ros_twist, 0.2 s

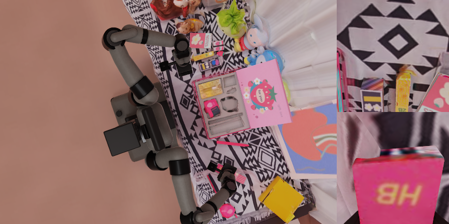R 303 -374 19, 0 0 -100, 71 70 0, 44. L 263 241 202, -1 0 -100, 5 100 0, 86. Base. Camera 123 79 2000, 0 -2 -100, 94 -33 1

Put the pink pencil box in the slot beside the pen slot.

right_twist: {linear: {x: -0.003, y: -0.001, z: 0.007}, angular: {x: 0.00, y: 0.00, z: 0.00}}
right_gripper: {position: 0.000}
left_twist: {linear: {x: 0.000, y: 0.000, z: 0.000}, angular: {x: 0.00, y: 0.00, z: 0.00}}
left_gripper: {position: 0.086}
cmd_vel: {linear: {x: 0.000, y: 0.000}, angular: {z: 0.00}}
